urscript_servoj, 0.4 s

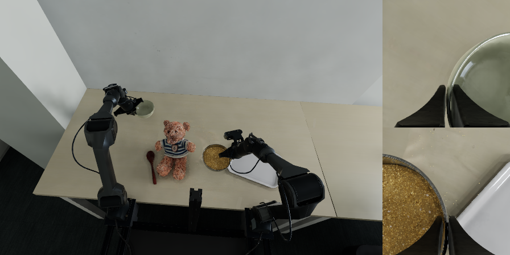R joints 22 81 -40 17 33 -15, 264 -174 100, 28 25 -93, 37 -92 -14, 5. L joints 10 123 -98 -13 56 -15, 484 346 92, 27 -12 -96, 49 -84 24, 5. Camera -195 -11 961, 57 3 -82, 7 -100 1
servoj([0.3787, 1.4052, -0.6962, 0.3038, 0.5805, -0.2613]) # right
rq_move(241) # right
servoj([0.1825, 2.1400, -1.7090, -0.2193, 0.9769, -0.2654]) # left
rq_move(241) # left

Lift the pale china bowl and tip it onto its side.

servoj([0.3635, 1.4412, -0.5983, 0.4068, 0.4713, -0.3559]) # right
rq_move(255) # right
rq_move(255) # left
